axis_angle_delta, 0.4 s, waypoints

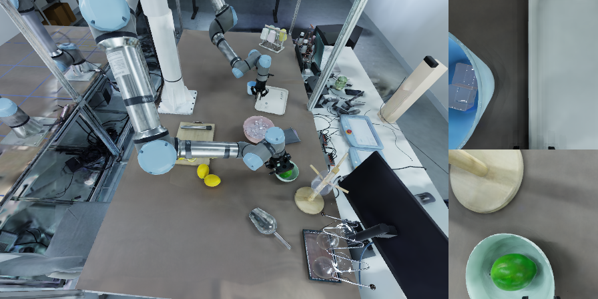R 678 -599 111, 28 10 -95, -90 -31 -30, 25. L 605 62 23, -1 1 -100, 97 -23 -1, 30. Camera 418 -1145 1008, -3 58 -81, 100 7 1

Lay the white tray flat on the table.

right position: 0.0 0.0 0.0; gripper: 2.6
left position: 0.0 0.0 -0.8; gripper: 3.0
